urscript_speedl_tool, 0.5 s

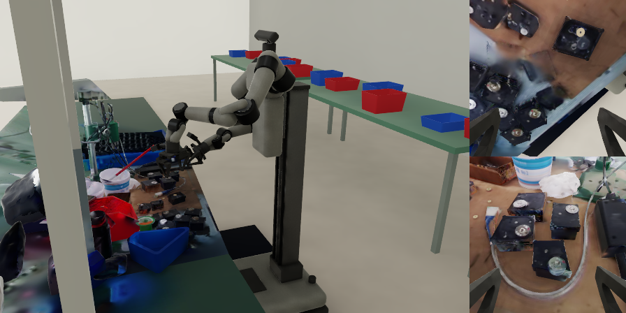R -244 722 1914, -78 41 -47, -52 0 86, 89. L -247 650 1597, 0 100 0, 57 0 82, 89. Base. Camera 814, 0 34 94, 100 0 0

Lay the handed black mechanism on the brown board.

speedl(in_tool([-0.010, 0.002, -0.003, -0.01, -0.03, 0.01]), a=5) # right
rq_move(0) # right
speedl(in_tool([0.000, 0.000, 0.000, 0.00, 0.00, 0.00]), a=5) # left
rq_move(1) # left
set_base([0.000, 0.000, 0.000])
